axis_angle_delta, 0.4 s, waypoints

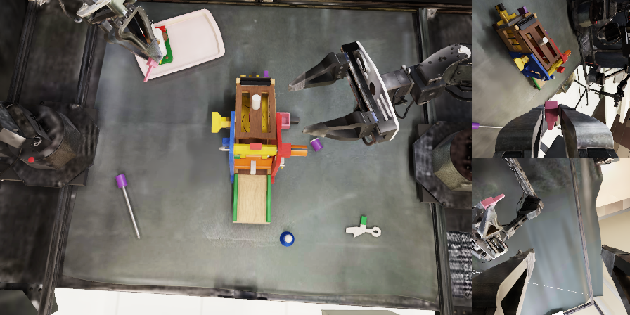R -21 -57 369, -31 95 -9, -94 -29 18, 63. L 69 176 337, -35 -63 -69, -33 -60 73, 15. Camera -225 26 863, 25 2 -97, 5 -100 0

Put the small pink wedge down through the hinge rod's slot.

right position: -0.3 -0.2 -0.3; rotation: -0.18 0.98 -0.12 11.8; gripper: 6.3
left position: -0.8 -0.7 0.6; rotation: -0.37 -0.35 -0.86 11.2; gripper: 0.0
